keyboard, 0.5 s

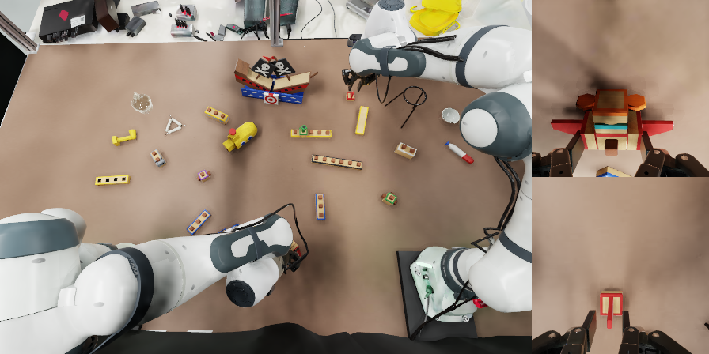R 317 877 663, 0 100 -1, 100 -1 -5, 30. L 41 912 63, 34 86 37, -71 -1 70, 63. Camera 946, -4 95 32, 100 4 0

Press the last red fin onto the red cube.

R> d1 f19 L> w1 x40
